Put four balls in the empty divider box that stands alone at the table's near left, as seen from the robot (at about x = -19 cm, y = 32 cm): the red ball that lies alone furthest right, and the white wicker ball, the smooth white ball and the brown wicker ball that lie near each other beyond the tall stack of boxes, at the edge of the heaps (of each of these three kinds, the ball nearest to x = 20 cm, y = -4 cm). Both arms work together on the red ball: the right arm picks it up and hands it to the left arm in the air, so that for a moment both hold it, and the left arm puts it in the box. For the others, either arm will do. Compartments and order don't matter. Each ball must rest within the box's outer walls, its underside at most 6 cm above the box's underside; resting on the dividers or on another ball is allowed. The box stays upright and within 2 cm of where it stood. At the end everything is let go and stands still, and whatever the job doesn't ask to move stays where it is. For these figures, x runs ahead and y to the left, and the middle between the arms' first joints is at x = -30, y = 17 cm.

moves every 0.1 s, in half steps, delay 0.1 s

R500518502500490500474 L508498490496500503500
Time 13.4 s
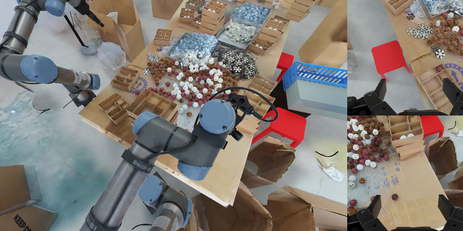C560 R555640320538586536565503424088 L380648521537588531564500423088

R501536504500480500474 L518498480493502506500
R502564508500466500474 L532494467489502508500
R500578510498460498489 L537494460487502509500
R500602512498448498500 L547492450484502511500
R498614513498442498500 L551492442482504514500
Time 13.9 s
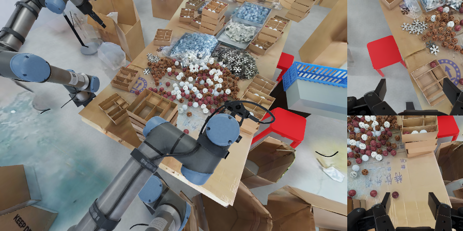C560 R555651321529586543580503440062 L385647515532591525563498423088

R501624514500436500500 L564490432479506517500
R501624514500434498500 L568488425475506517500
R501626514498434498500 L577488419473506520500
R500628512498434498500 L579488416473504520500
R499628515498434500500 L580486412473504520500
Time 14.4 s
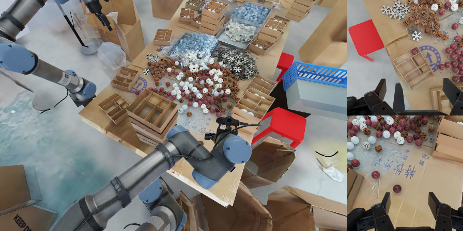C560 R555679324506586551599501486062 L400644498520598506561492421088

R500628512500434500500 L578486413471504520500
R499626515500434498500 L575486417473506520500
R498626513500434498500 L572488424475506517500
R493620518498436498500 L564488432478504515500
R490616520498438498500 L557490439480504514500
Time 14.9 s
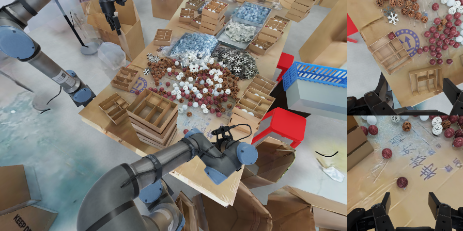C560 R554708327481586547593501537062 L417642480505599485559485421088

R487598525500458498500 L547492450484504511500
R487582525500476500500 L540494457486504511500
R486558521500494500500 L530496467489502508500
R487546517 L525496472491502506500
R494524509 L513498485
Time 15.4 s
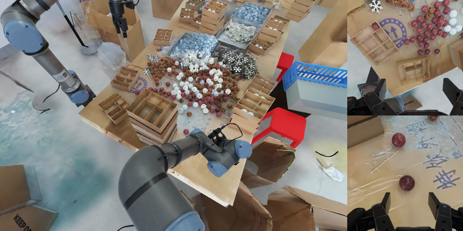C560 R552727332471587540581500559062 L426640470496597474559481421088

R496512503 L507498493
hold
hold
R495516507
R488534513
R480554522
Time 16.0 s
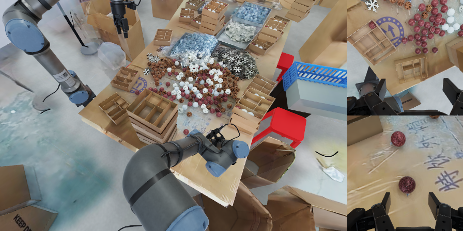C560 R550730334471587540581500559062 L428640468496596473559480421088

R477560525
R479558525
R482552520
R487536515
R490526512
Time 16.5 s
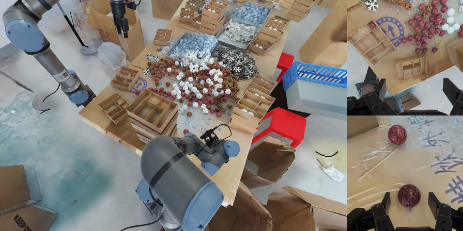C560 R546742339471587540581500559062 L428640468496596473559480421088

R495512505
R496508503
R498504500500500500460
R500502500500500500460
R500502500500500500460
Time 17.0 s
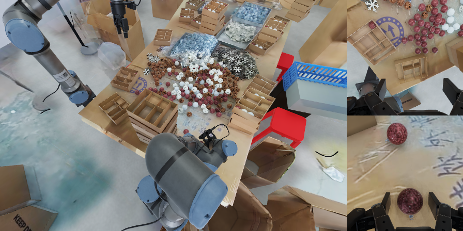C560 R545745340471587540581500559055 L428640468496596473559480421088

R500502500500500502460
R500500500500500500462
R500500500500500500462
R500500500498500500462
hold
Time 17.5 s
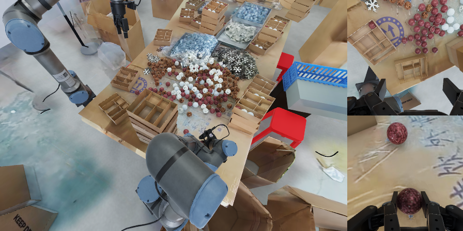C560 R545745340471587540581500559038 L428640468496596473559480421088

hold
hold
R500482500 L507500493498498498478
R502464500 L515498485497498496478
R504434501 L524496477494498493479
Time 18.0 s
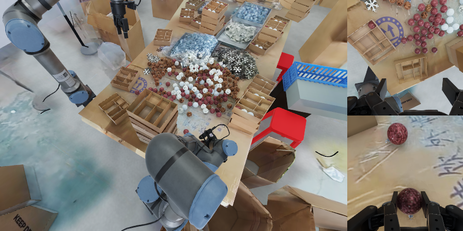C560 R545743340470587539581501559038 L428640467496596472559479422078

R506418501 L529496472492500491495
R506392501 L536494464489498488500
R507378503 L541494459489498488500
R507360505509500504490 L547492452489496486500
R507354503516500509490 L550492447487498484500
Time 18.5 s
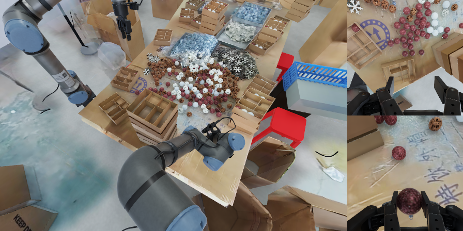C560 R546722340470587540581501559038 L436638460504594465558469425065

R507346503521500514490 L557492439484496483500
R507346505519498512490 L562490436482496481500
R500346510519498512490 L566490431481496479500
R493348516519500512490 L568490431481496479500
R479352529519500514490 L567490429481496479500
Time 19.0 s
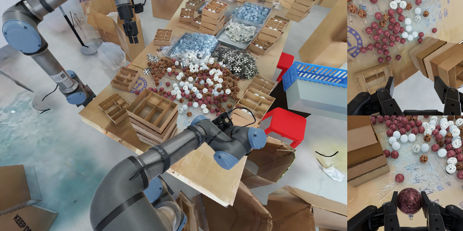C560 R547688342461577551580501560038 L450636446519587454554452431065

R471354539519500512490 L567486429481496479500
R454364552519498512490 L568490431481496479500
R443372563517500513490 L568490431481496479500
R428392578517500515490 L567490429481496479500
R422402585517500513490 L567490429481496479500
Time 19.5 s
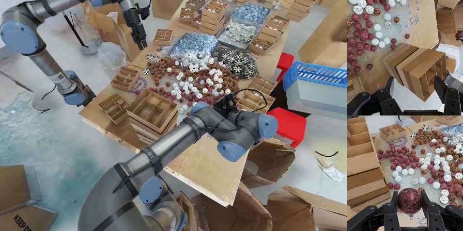C560 R538658352454564561580501560038 L465633430534575443547434441065

R409424594519498512490 L564490432482496481500
R404436597519498512490 L562490436484496481500
R398456601519500514490 L555492442484498483500
R396462601517500515490 L552492446487498484500
R403474595515500513490 L544494454487498486500
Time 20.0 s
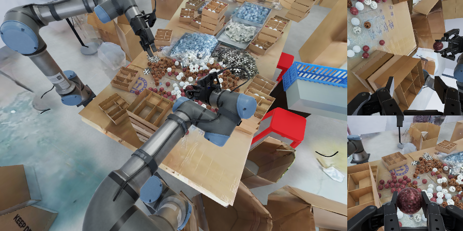C560 R517642374448549570580500560038 L479630415546560435537420452065

R412478588515498511490 L541494459489496488500
R427484572512500510490 L532496465490498490500
R437486562510500510490 L528496470492498491500
R454490546507500507490 L522498477494500493500
R464494536505500505490 L519500482495498495500
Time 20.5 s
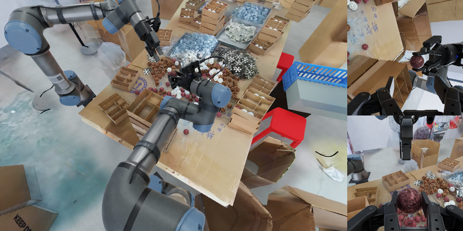C560 R500637392444537574580500560038 L487628407552551431530414459065

R483498518 L510502490
R493500507 L503502495
hold
hold
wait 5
L511510485
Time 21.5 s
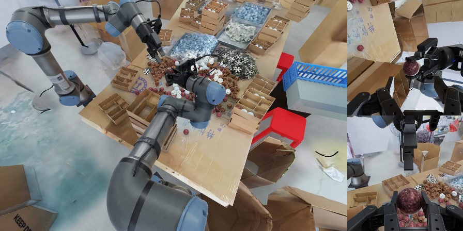C560 R496637395443535575580501560038 L489629405553549431529413461065

L521520471
L535534454
L541538449
L541538451
L534532458
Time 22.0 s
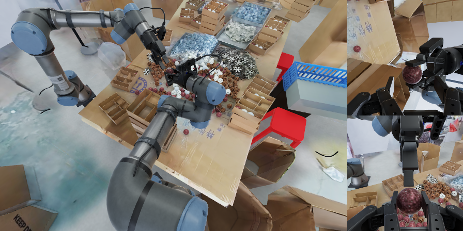C560 R496637395443535575580501560038 L495634396553548431529413461065

L525522470
L520516478
L510508490500500500460
L505504497500500500460
L502500502500500500460
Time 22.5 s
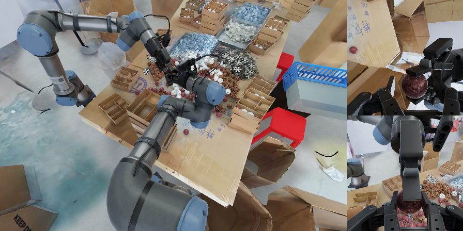C560 R496637395443535575580501560038 L499639391553549431529413461055

L502500502500500500460
L502500502500500500464
L500500502500500500464
L500500502500500500464
hold
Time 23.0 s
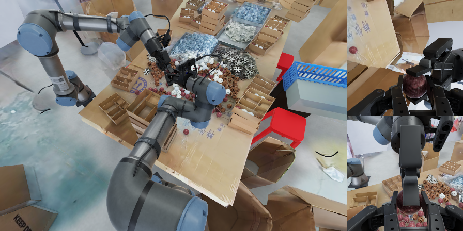C560 R496637395443535575580501560038 L500638391553548431529413461036

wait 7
R500500500500500500528
R500500500500500500528
R500498500500500500528
R502498498500500500522
R509494486500500500511 L488498513
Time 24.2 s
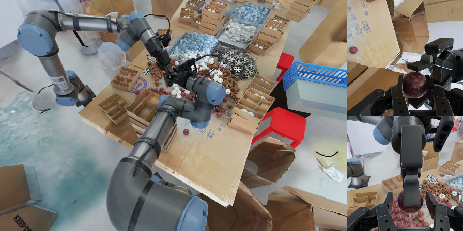C560 R496637395443535575580501560060 L500638391553548431529413461036

R519490474 L477494527
R534484454 L456494546504504499490
R544482444 L441494553508508500490
R558480425493508495522 L415510552518520498490
R566480415486516493522 L396524548526530499490
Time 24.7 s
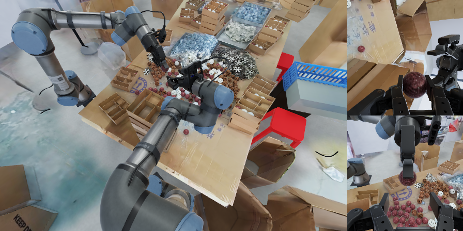C560 R503634387443535575580501560066 L492638399551551431528414457036

R577484398477526488522 L376544532534538497490
R586490391473532487510 L368556523536540497490
R589498386471534486500 L364566514536542497490
R587502388471532486500 L364566516536544497490
R581504396473530487500 L362566516538544498490
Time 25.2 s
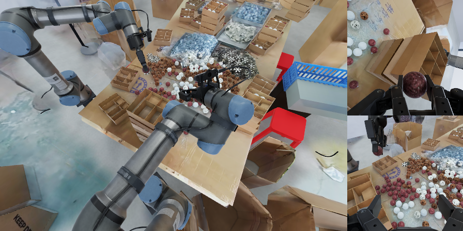C560 R521632364463554576591503542087 L464649406531568434509429431036

R574502405475528489500 L362566516538542498490
R560504422480524492500 L364566516538542498490
R551502432482520493500 L364566514538542496490
R537502450489514494500 L366572511538544496490
R531500461491510494500 L367578511538542496490
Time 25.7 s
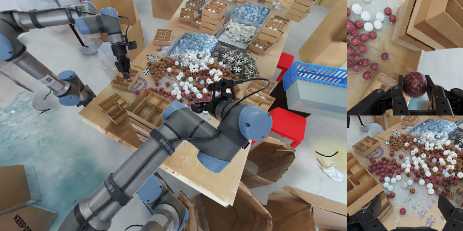C560 R535633345482569571597502523087 L433665410513586450481453414036

R516502480495506497500 L375586507538542498490
R506500491 L381592506538542496490
L392602502538544498490
L398610500536544497490
L409618494538542498490
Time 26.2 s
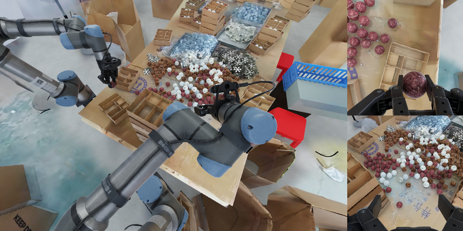C560 R538632341486571569598500519087 L406685411502597476451480415036

L417622493536542497490
L434618489530534498490
L445612489522526498490
L461594488510512500490
L467582488504504499490
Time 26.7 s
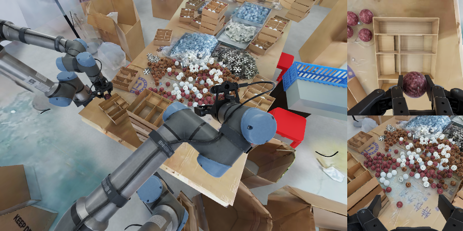C560 R538633341486571569598501519087 L390712410500600499430500429036

L478560492
L482548491
L491526494
L495512497
hold
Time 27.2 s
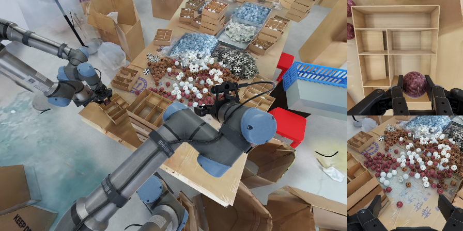C560 R538633341486571569598501519087 L386723408501600500430500429036

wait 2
L500520498
L500540498
L500568500
L500578500
L500578500
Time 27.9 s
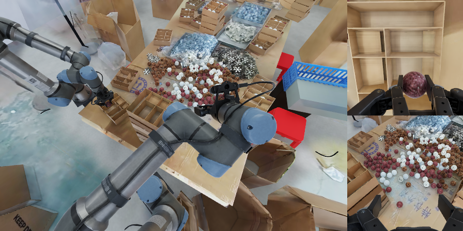C560 R538633341486571569598501519087 L386731408501600500429501429036

L500568498
L500550498
L498538498
L500518500500500500515
L498508500500500500515
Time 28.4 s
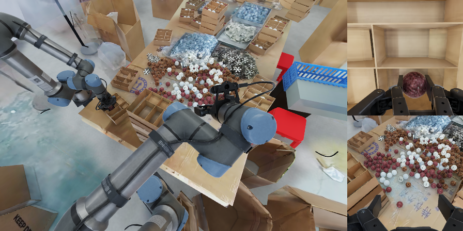C560 R538633341486571569598501519087 L386743408501600500430500429036

L500500500500500500515
L500500500500500500508
hold
hold
hold
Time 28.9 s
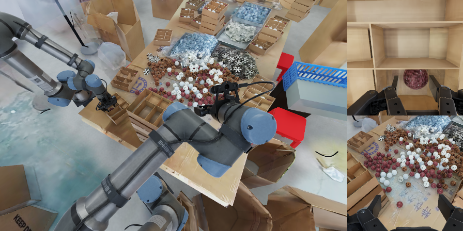C560 R538633341486571569598501519087 L386744408501600500430500429050

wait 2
L500484500
L500466500
L502436500
L502422500
L506396501
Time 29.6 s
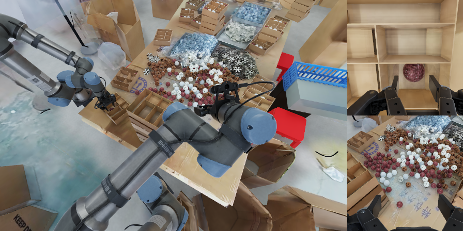C560 R538633341486571569598501519087 L385737408500600500429500429050

L509382504
L548388525
L581406545500496500500
L617448564500494500508
L627474570500492500508
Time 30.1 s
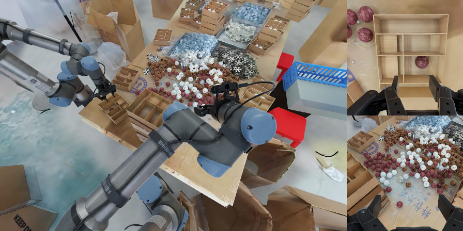C560 R538633341486571569598501519087 L395714413500600500430500428050

L636496574500492500507
L636494574500492500500
L637496570500492500500
L638496566500492500500
L644496556500490500500
